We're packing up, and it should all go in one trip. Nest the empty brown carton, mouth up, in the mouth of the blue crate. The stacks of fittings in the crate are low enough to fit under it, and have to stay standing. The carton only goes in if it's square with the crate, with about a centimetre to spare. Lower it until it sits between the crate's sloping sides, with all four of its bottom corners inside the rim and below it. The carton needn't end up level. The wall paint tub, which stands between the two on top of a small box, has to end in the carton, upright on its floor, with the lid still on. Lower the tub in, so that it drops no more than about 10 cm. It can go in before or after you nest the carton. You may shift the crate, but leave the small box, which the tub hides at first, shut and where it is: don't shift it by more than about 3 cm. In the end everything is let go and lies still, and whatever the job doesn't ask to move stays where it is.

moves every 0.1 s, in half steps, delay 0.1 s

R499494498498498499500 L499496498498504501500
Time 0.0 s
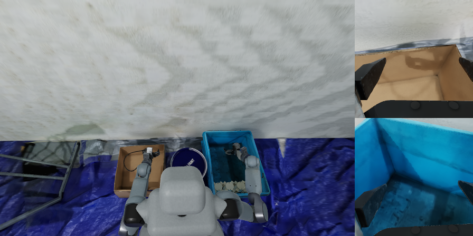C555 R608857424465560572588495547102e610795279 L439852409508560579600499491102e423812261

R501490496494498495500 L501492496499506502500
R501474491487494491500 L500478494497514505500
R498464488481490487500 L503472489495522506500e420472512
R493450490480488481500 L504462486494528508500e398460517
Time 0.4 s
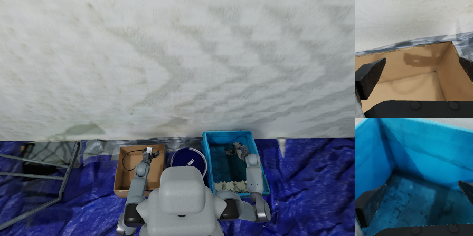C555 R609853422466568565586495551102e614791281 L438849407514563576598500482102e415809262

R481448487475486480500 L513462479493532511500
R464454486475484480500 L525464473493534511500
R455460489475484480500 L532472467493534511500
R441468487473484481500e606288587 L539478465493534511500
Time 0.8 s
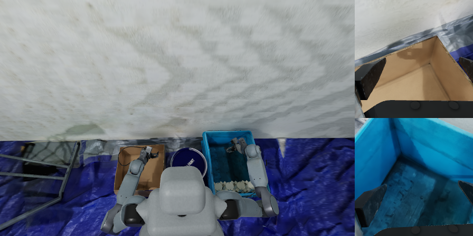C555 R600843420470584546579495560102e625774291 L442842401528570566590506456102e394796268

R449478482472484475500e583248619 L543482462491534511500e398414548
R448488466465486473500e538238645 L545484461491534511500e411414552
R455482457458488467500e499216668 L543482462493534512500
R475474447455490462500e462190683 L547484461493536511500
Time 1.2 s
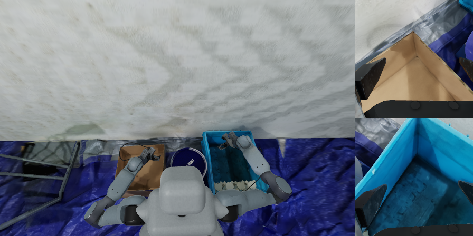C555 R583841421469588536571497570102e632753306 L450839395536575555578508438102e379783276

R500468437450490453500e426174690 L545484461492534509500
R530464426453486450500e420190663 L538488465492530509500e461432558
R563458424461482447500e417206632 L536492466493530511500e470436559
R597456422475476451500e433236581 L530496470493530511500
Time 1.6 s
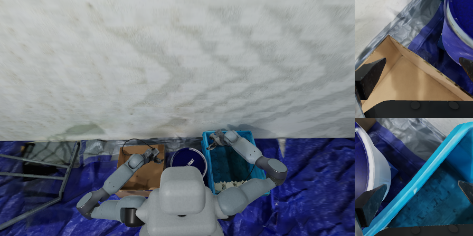C555 R560843415467593517560507580102e628733324 L458836388542581541561508421102e372771286

R607456425488472462500e452278536 L529496472492528509500
R590464424497468478500e473336500 L526498475494526508500
R549480427502464493500e492404480 L522500476495526510500
R502500437502466506500 L526502475492526509500e500472548
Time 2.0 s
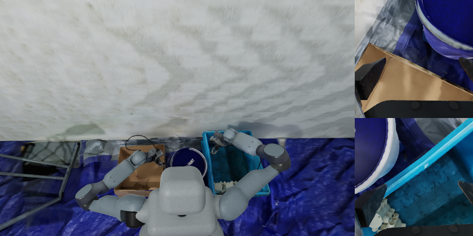C555 R570838403477597509541501591102e623709330 L464836383545585528543507410102e370764296

R468508443502466512500 L526500477492526509500
R467508447504468511500 L526500477494526508500
R465506448504468511500 L526502475494526508500
R479504467502480508500 L517500486497514503500
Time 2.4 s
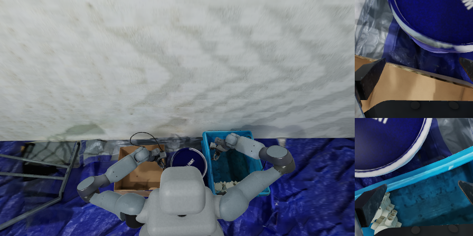C555 R561839391466594504516501599102e624707327 L470836378543589514524504403102e372761305

R483504472502484506500 L514500490497512503500
R480502470502480508500 L514502485495516506500
R479504467500480508500 L519500488497516505500e509480537
R490504480501488504500 L510500493499508502500e502476527
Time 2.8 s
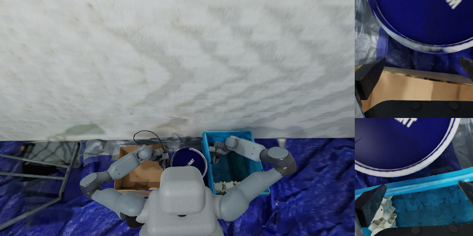C555 R557839387462592501504500600102e625707326 L473836375542590508515502401102e373760310

R492504481501492504500 L505500494499506502500
R490504482501490504500 L506500494497508503500
R490504482499490504500 L509500495499508502500
R491504484499490504500e505510496 L507500496499508502500
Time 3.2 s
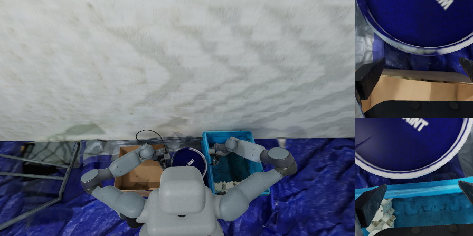C555 R554839384459591499497499600102e626708325 L474835375541591505510501401102e374757314

R493504485501492502500e506510494 L506500492499508502500e504482520
R490502488501494504500 L509500495498506501500e504480520
R488502487501492504500 L505500496499506502500
R495502491 L503500497
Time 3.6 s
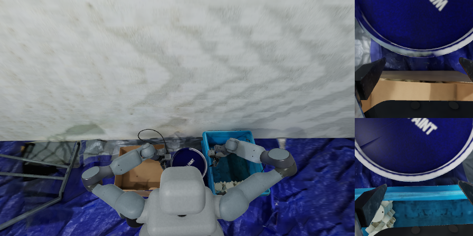C555 R553840381457590498491498600102e626709325 L476835373540592502505500400102e375755316

R496500495
hold
hold
hold
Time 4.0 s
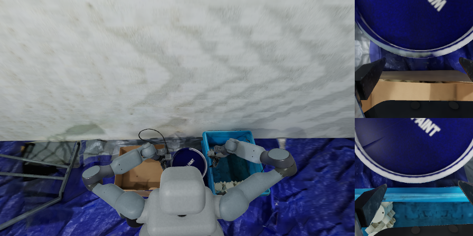C555 R552840380457590497490498600102e626710325 L476836373539592502504500400102e375755317

hold
R499512498 L502512499
R497524497 L502524499
R497544497 L501544498
R495556497 L501558496
R499562496 L500564494
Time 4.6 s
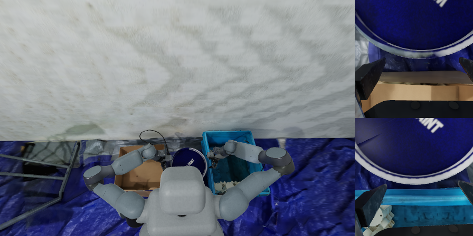C555 R551848380457590498490498600102e624712328 L477843373540592502504500400102e376757318

R499558496 L499560496e509508510
R501536498e497526511 L499538498e505498511
R496530499e499526509 L501530502
R492530502 L507528504
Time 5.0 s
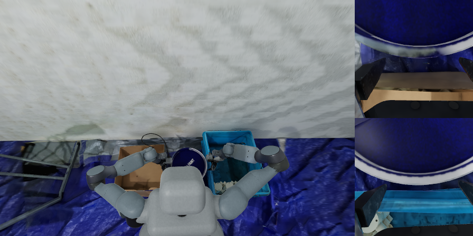C555 R551856380457590497490498600102e622717333 L477851373539592502504500400102e378759319

R494524500 L506526500
R487512500 L510516499
R482506501 L518506503
R485502500 L515504502e507492517
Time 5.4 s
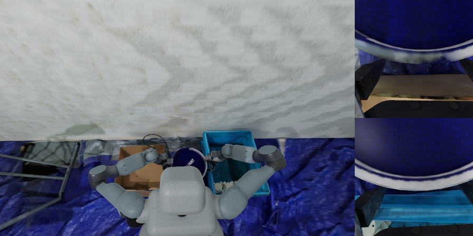C555 R549860380458591497490498600102e621720335 L479855373539592501504500400102e380760321

R485500498 L513502500e505488517
R479498500 L515498502
R475496501 L521496502
R473494502 L521494502
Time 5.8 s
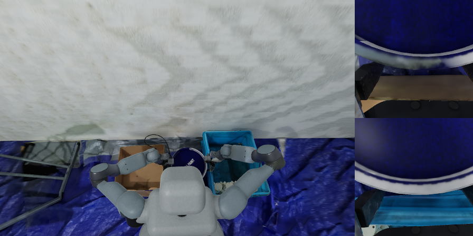C555 R549861379459591497491499600103e620720336 L480856373538593501505499400102e381759323

R471492502 L525492501
R467490502 L530492501e510490518
R467490502 L530490501e508490519
R468488499500498506500 L528488502503504495500
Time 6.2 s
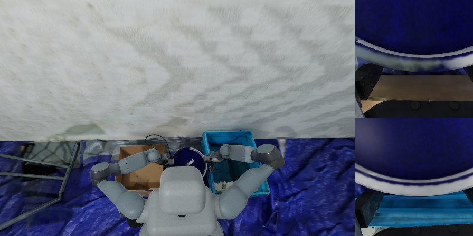C555 R549862379460592497491499600104e620720337 L480857373536593501506499400102e381759324

R468488499500498506500 L528486502502504493500
R468488499500498506500 L528486502502504493500
R468488499500498506500 L529486499502502493500
R470486499500498506500 L529486499502502493500
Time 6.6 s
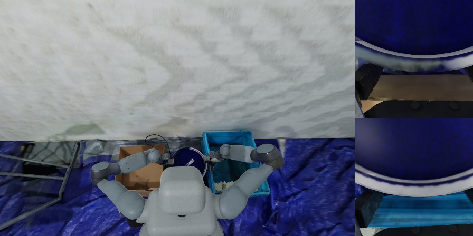C555 R549862379460592497491499600104e620720336 L480857373536593501506499400102e381758325

R470486499500498508500 L529486499502504493500
R468488499500498508500 L529486499502504493500
R468480499500498506500 L529480499502502493500
R470472499500498506500 L529472499502502493500
R468456499502498508500 L529454499502504493500
R471444501502498508500 L530438501502504493500
R473428500500498506500 L532418501501504491500e493460511
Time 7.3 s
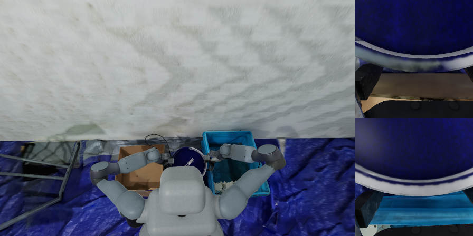C555 R548856380460592498491499600104e622717333 L479853373536593501506499400102e380755325

R472416498500498506500 L532406501501504491500e491450511
R466408500502498508500e526478456 L526402503504504493500
R463408497500496508500e526484454 L523404499504504493500
R445414498502496508500 L508410498502504493500
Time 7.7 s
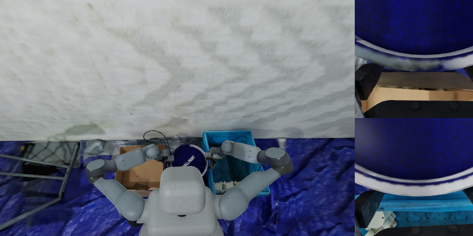C555 R548842379460592497492500600104e625712327 L479838373536593501507498400102e377747324

R433420500502496506500 L494416502504506493500e479446486
R415436495500496508500 L476434497504504493500e473446473
R404448494502496508500 L465450494503506495500
R422464491500494508500 L483464491500506494500
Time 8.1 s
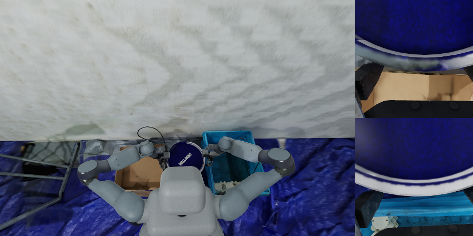C555 R539832380461592498493499600104e625710327 L469827374536593502507499400102e372739319

R420472491500494508500e485506526 L481472493502506493500
R407478489500496506500e478510536 L468478491502506493500
R404478488500494506500 L465480490502506493500
R404480488500494508500 L465482490502506493500
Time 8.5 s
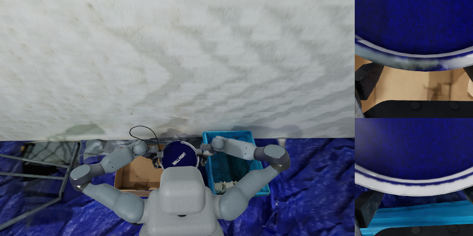C555 R527831380461592498492499600104e620710333 L458826373536593502507499400102e368735310

R400484489500496508500 L462484491502506493500e484480461
R406484487500496506500 L467486489500506494500e488484468
R407482489500494508500 L466486492500506494500
R401482491500494508500 L462486493500506494500
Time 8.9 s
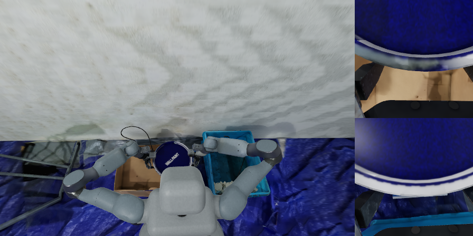C555 R514831379461592498493499600104e613711342 L444825373536593502507500400102e364732302

R405484491500494508500 L466488492500506494500
R405484491502496508500 L467488493502506493500
R401484491500496506500e439494546 L460488493502506493500
R405482491500494508500e436486543 L466490492500504494500
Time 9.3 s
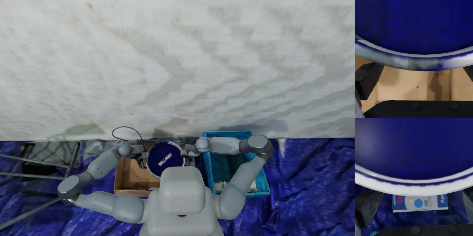C555 R500832378461592497493500600104e604712350 L430826372536593502507499400102e362731294

R406482495502494508500 L467488495500504494500
R401482493502496508500 L461488497500506494500
R403482492500496508500 L465490496502506493500
R404482494500496508500e430488532 L465490496502506493500
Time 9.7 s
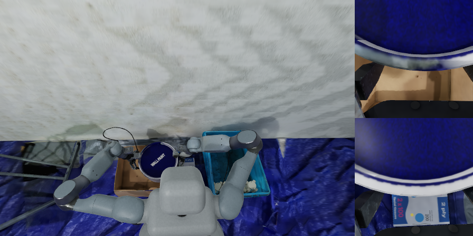C555 R487832378461592498492499600104e592711357 L417826371537593502507499400102e361730288

R400482493500496508500e422482532 L461490497500506494500
R407480497502496508500 L466490498500504494500
R405480498502496508500 L466490500503504495500
R398480494500496508500 L460490498503506495500
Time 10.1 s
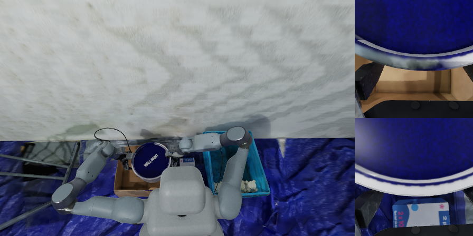C555 R474833377462592497492500600104e579710362 L404826370537593502507499400102e360730284

R402480494501496510500e430492517 L464490498502506493500
R405480496503498510500e431490513 L466490500500504494500
R411480498503496510500 L471492501500504494500
R418478498500496508500 L480492502502504493500
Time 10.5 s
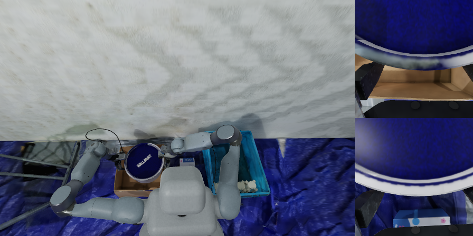C555 R461833377461592497491499600104e568711365 L391826370537593501507499400102e360730282

R432478496500498508500 L495490504503504495500
R438480496500498508500 L501492502500504494500
R442480495500498508500 L503492503502504493500
R444478496500498508500e469492501 L506492505502504493500
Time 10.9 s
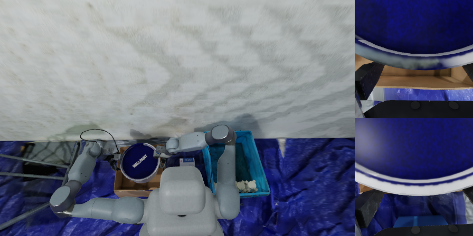C555 R455833377461592497491499600104e561712366 L385826369537593502507499400102e360730282

R448478495500498508500e471490501 L511492503500504494500
R451478498503498510500 L514490504502504493500
R458480498503498510500 L521490506502504493500
R457480496500498508500 L518492505502504493500
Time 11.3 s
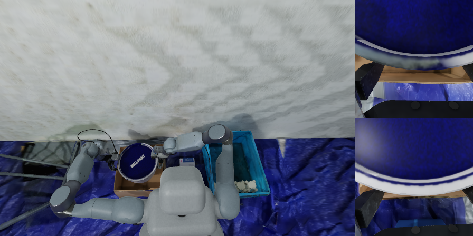C555 R451833377461592498491499600104e558711367 L382826369537593502507499400102e360730282

R453480496500498508500 L516492504503504495500
R455480495500498508500 L516492504501504496500
R459478496499500509500 L521490506500506494500
R463478497500500508500 L525490507502506493500
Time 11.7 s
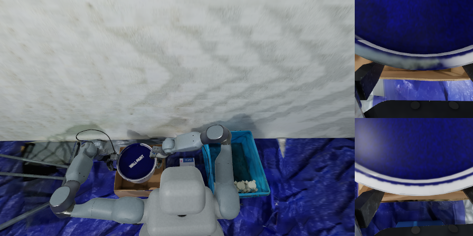C555 R449833376461592497491499600104e556712367 L379827369537593501507498400102e360730282

R468480499500498508500 L530490508502504493500
R468480499500498508500 L531492507502504493500
R468478499500498508500 L531492507503504495500
R470480497500498508500 L531492507503506495500
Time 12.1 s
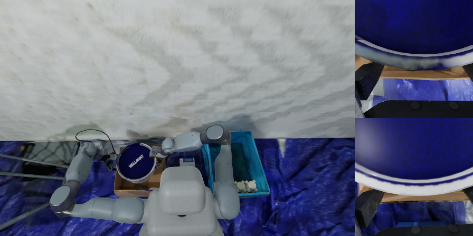C555 R449833376461592497491499600104e556712367 L379827369537593501507499400102e360730282

R470480497500500508500 L531490505502506493500
R470480497500500508500 L531490505502506493500
R470478497500498508500 L531490505502504493500
R468478497500498508500 L531490505502504493500
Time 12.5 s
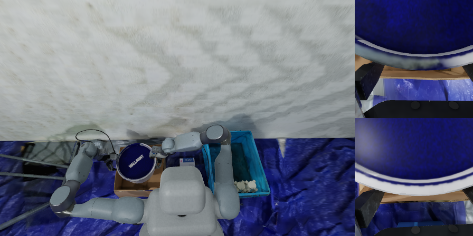C555 R449833376461592497491499600104e555712367 L379826369537593501507499400102e360730282

R468478499500498508500 L531490505502504493500
R470488497500498508500 L531500505502504493500
R470496497500498508500 L531510505502506493500
R470516497500498508500 L531528505502506493500
R470532499502498508500 L533542507503504495500
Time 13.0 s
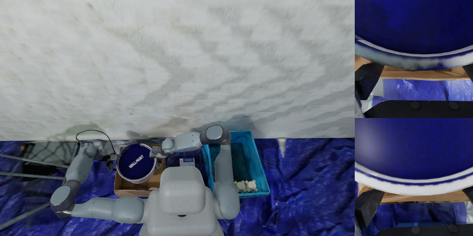C555 R449836377461592497491499600104e555715367 L379830369537593502507499400102e360731283

R471548494500500508500 L532556503500504494500
R469554493500500508500e492564507 L532564503500506494500
R470534497500498508500e497554505 L532542503500506494500
R469532495499500509500 L532542503500504494500
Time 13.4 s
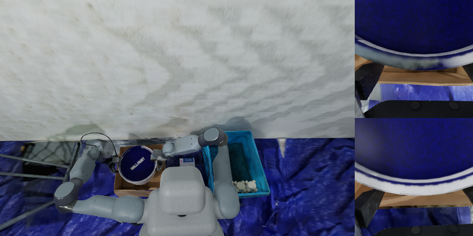C555 R449849376461592497490499600104e553724368 L379842368537593501506499400102e361732288

R466540500500500508500 L530556510502504493500
R469534495500500508500 L530546503500504494500
R469534495499498509500e498556499 L532546503500504494500
R469546501500498508500e499568496 L532556509502504493500
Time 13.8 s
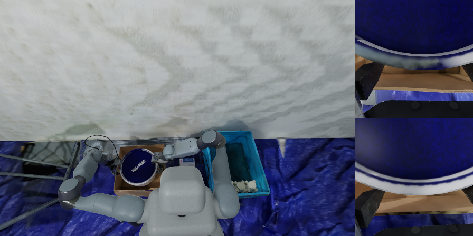C555 R449859377461592498490498599104e552733368 L379853369536593502507499400102e362735293

R471534494498502507500 L533546505502504493500
R469532493498500507500 L530548501500504494500
R466538500500500508500 L529552506500504494500
R470528499500500508500e500550492 L533538507500504494500e510530520
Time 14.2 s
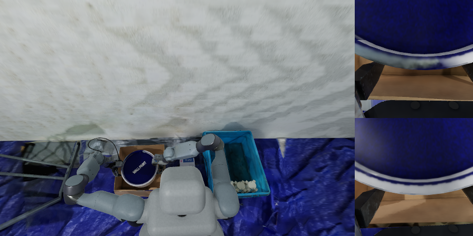C555 R449871376461592497491499600104e552743367 L379864369536593501506499400102e364739298

R470516497500500508500e505548490 L533528505502504493500e508526512
R466512498499500509500 L532528509502504493500
R470504499500500506500 L532518509502504493500
R471498501500500508500 L529512506502504493500
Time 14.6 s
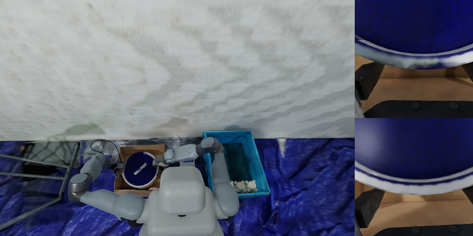C555 R449877376461592497490499600104e552751366 L379870369536593501506499400102e365743302

R475498499500500508500e506524494 L525512505502504493500
R485496498500500506500e515522493 L521508506502504493500
R491488499500500506500 L512502505503502495500
R494484502 L503498503
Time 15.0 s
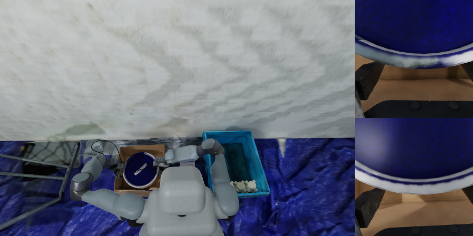C555 R449879376459591497490499600104e554753365 L379872369538593501505499400102e366745303

R498488501 L499498504
R494490502 L501498504
R498492501 L501500504
R507496502e518510497 L499500502
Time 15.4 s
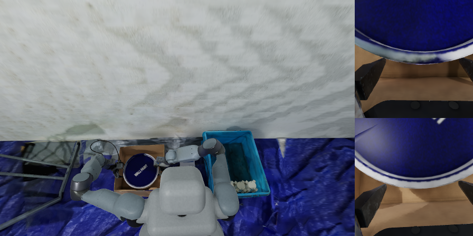C555 R449877376457590497490498599103e556753365 L378872369538592502505500400102e366745303

R509498501e520510496 L496500501
R505502496
R501500496
hold
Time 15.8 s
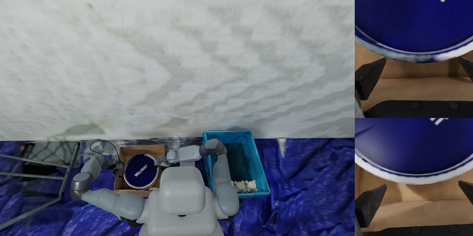C555 R451877376457590498490498599103e558754365 L377872369539592502505500400102e366745303

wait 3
R502490499 L498490501
R504482499500504500500 L496480501
R507456504501508502500 L489456504499500498500
R511438503501508502500 L484438501
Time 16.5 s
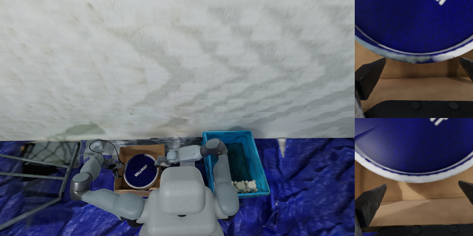C555 R452873376457590498493498600103e562752365 L377868368540592500504499400102e365743302

R512426507503512503500 L482428501
R512424507503516503500 L484426496501500498500
R510440514504522505491 L494442487503502495492
R505454524504526507491e525480499 L499460482503500495492
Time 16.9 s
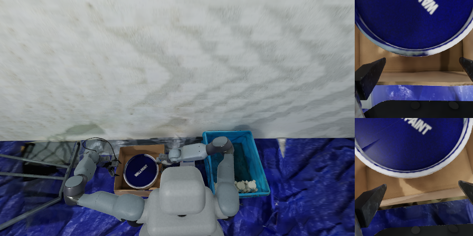C555 R456859380455589507506495600101e570748365 L373855367542591501504499400100e363738295

R504476526504532507485e515488500 L505480467500500494486
R505486536508534506490 L508490464502500493490
R508494533506534505486 L506496458500500494486
R504492532504534507490 L507498456500500494490
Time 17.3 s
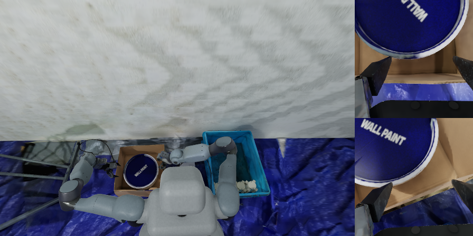C555 R459855387456587522531492595085e573748364 L374852360546589502504500400084e361736289

R500492535505536509485e499514496 L508500458500502494486
R502492535504538507490e493512498 L508500458498500494490
R506496534506534505487 L508498458498500494487
R501496531504534507491 L508498458500500494491
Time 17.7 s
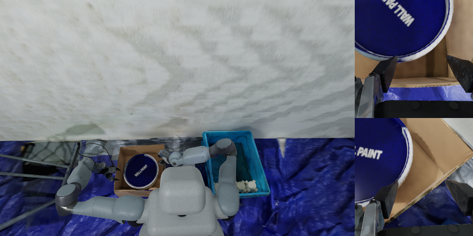C555 R461853396459583537556490583069e573753362 L376852352550587501503499400069e361734284

R501502529504536507492 L506500458500500494492
R499504532504536507495 L508500458500500494500
R503510530504536507500 L507502462500500494500
R504512532506538506500e481562479 L507502462
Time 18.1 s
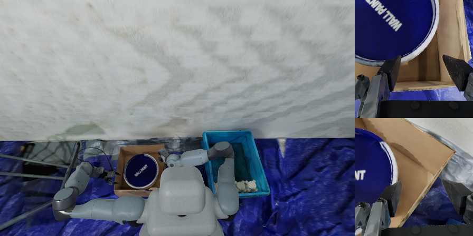C555 R464853403468579553578490562061e570763360 L378852344554584501502500400061e360732279

R503516530504538507500e475566474 L507502462500500494500
R502516529502538508500 L507500460500500494500
R506514534504536507500 L504502459498500494500
R504514532506536506500 L505500461500500494500
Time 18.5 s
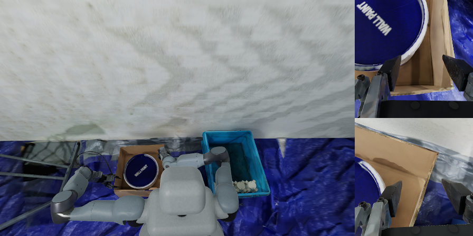C555 R465855409478576561591493541061e565772356 L379852338557582501501500400061e360731276

R503512518503522503500e478536482 L503502476
R500510515501518504500e479534479 L502502479
R506510521503524503500 L506500479501500496500
R502510520503524503500 L504500474
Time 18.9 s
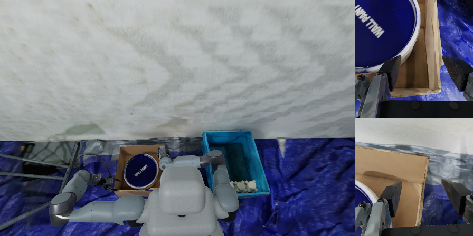C555 R467857413488573567597494523061e559778353 L380852333560580501501500400061e360730274

R501506510501514502500 L499502482
R503504510501510502500 L500502485
R504506511503514503500 L502502487499500498500
R502506512503516503500e479522486 L503500482
